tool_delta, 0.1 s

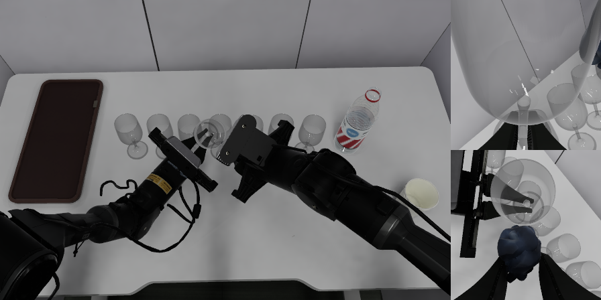R 26 596 311, -43 71 55, 56 -27 78, 24. L -44 675 389, 56 12 82, 72 42 -55, 7. Camera 866, 0 88 47, 100 0 0

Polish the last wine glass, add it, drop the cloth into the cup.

R491500521501498500476 L500500500500500500493
